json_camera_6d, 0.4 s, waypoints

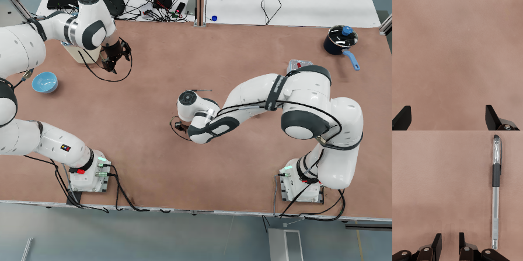R -40 5 1183, -1 37 93, 100 3 0, 26. L -356 -306 1070, 0 38 93, 58 -76 31, 89. Camera 1133, 0 -38 -93
{"right": {"position": [-0.040, 0.005, 1.183], "rotation": [0.029, -0.929, 0.370, 1.000, 0.031, 0.000], "gripper": 0.026}, "left": {"position": [-0.356, -0.306, 1.070], "rotation": [-0.816, -0.536, 0.218, 0.579, -0.755, 0.308], "gripper": 0.089}}

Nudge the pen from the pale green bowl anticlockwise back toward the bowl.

{"right": {"position": [-0.028, 0.012, 1.186], "rotation": [0.030, -0.925, 0.379, 1.000, 0.026, -0.015], "gripper": 0.000}, "left": {"position": [-0.356, -0.306, 1.071], "rotation": [-0.820, -0.530, 0.216, 0.573, -0.758, 0.312], "gripper": 0.089}}
